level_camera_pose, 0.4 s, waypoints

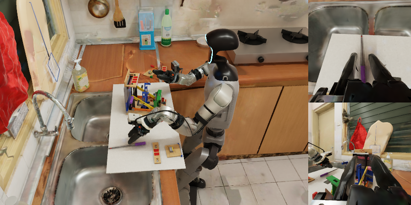R 15 754 1131, -81 -44 -39, -44 3 90, 31. L -105 859 788, -71 70 -13, -14 3 99, 26. Camera 919, 0 64 77, 100 0 0
R504689533419456461456503590031 L474715447429570487486503599026

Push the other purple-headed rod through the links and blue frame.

R504689533419456462456503590031 L474715448431571488486504599025
